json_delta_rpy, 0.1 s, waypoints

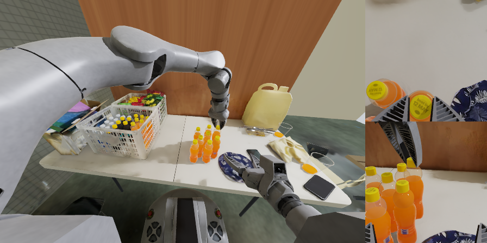R 212 -252 184, 93 2 -37, 1 -100 -1, 119. L 425 -214 210, 32 -25 -91, -62 -79 0, 27. Base. Camera -117 23 600, 84 -1 -55, -1 -100 1

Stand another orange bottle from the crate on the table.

{"right": {"position": {"x": -0.2, "y": 0.0, "z": 0.3}}, "left": {"position": {"x": 0.0, "y": 0.8, "z": -18.0}, "rotation": {"roll": 0.0, "pitch": -0.1, "yaw": -0.1}, "grip": 0.00}, "base": {"forward": 0.0, "left": 0.3, "turn_left": 0.0}}
